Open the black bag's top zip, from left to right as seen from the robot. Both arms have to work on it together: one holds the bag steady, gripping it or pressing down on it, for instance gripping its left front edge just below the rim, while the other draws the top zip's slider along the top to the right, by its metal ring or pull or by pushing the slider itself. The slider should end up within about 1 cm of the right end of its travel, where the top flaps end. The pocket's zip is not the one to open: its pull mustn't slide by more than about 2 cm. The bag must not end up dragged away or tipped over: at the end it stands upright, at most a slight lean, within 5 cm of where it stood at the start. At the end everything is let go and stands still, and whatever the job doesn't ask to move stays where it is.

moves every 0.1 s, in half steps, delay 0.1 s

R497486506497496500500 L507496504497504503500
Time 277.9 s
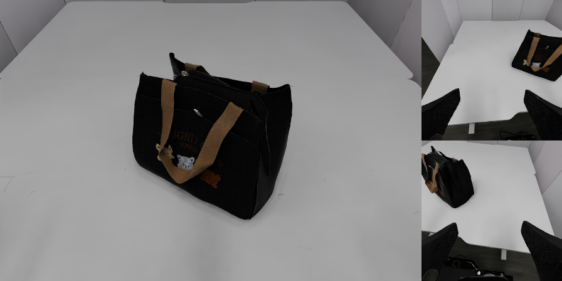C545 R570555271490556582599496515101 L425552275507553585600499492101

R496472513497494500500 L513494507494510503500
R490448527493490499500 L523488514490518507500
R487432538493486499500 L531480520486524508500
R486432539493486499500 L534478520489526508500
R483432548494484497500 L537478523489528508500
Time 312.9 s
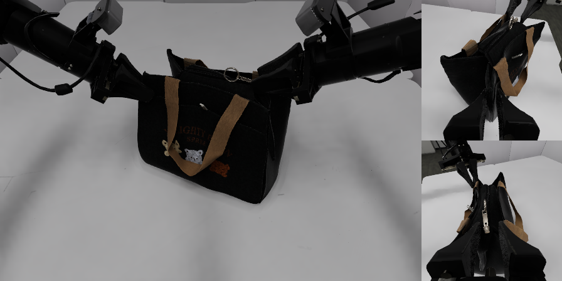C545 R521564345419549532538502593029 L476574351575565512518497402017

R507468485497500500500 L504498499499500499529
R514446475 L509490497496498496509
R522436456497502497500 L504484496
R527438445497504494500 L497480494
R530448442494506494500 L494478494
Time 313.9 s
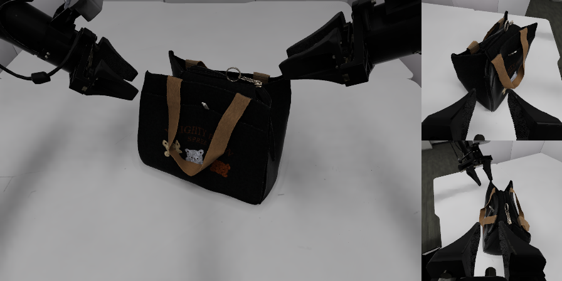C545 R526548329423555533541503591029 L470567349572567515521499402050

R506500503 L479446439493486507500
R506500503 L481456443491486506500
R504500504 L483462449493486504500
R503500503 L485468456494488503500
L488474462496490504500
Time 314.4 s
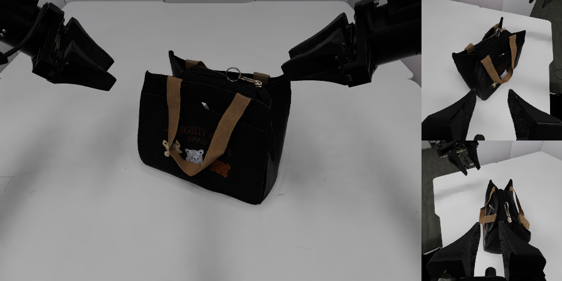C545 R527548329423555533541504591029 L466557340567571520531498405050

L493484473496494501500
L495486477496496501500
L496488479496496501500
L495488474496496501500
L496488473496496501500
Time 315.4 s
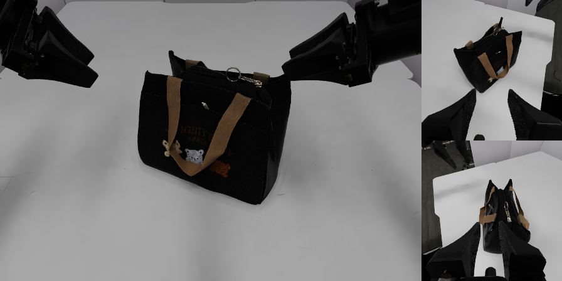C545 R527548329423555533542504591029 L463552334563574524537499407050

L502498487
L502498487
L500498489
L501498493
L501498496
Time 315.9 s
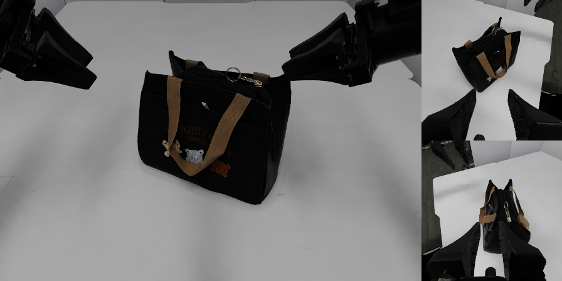C545 R527548329423555533542504591029 L462551332563574524537498407050

hold
hold
hold
hold
hold
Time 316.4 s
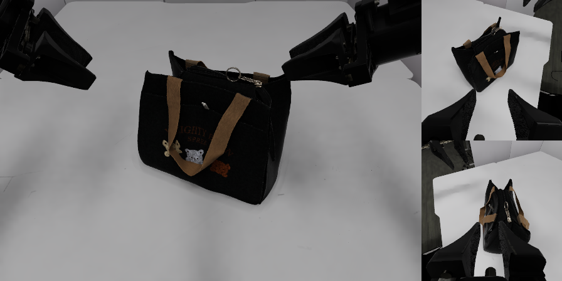C545 R527548329423555533542504591029 L463551332563574523537497407050

hold
hold
hold
hold
hold
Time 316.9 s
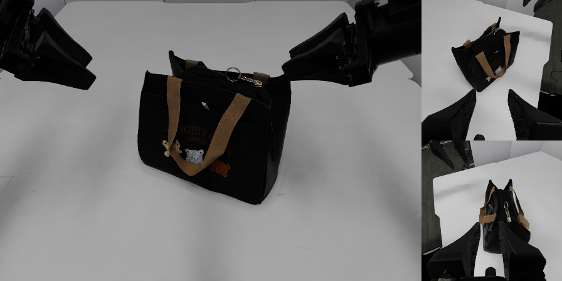C545 R527548329423555533542504591029 L463551332563574523537497407050

hold
hold
hold
hold
hold
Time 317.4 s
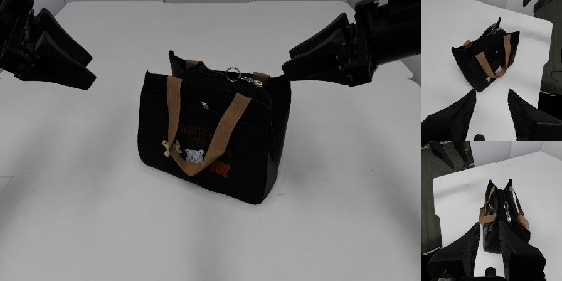C545 R527548329423555533542504591029 L463551332563574523537497407050

done
